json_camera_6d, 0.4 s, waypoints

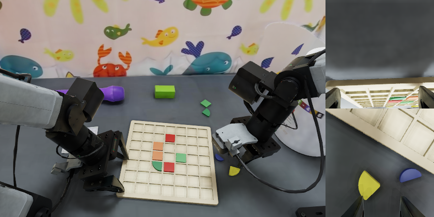R 180 118 587, -29 74 60, -44 -67 60, 35. L -96 145 556, 47 61 63, 3 -73 68, 80. Camera 521, 6 -71 -70
{"right": {"position": [0.180, 0.118, 0.587], "rotation": [-0.851, 0.086, -0.518, -0.436, -0.666, 0.605], "gripper": 0.035}, "left": {"position": [-0.096, 0.145, 0.556], "rotation": [-0.880, 0.308, 0.362, 0.026, -0.730, 0.683], "gripper": 0.080}}

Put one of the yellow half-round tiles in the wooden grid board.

{"right": {"position": [0.180, 0.130, 0.584], "rotation": [-0.841, 0.079, -0.536, -0.453, -0.646, 0.615], "gripper": 0.035}, "left": {"position": [-0.114, 0.169, 0.559], "rotation": [-0.923, 0.237, 0.302, 0.047, -0.710, 0.702], "gripper": 0.080}}
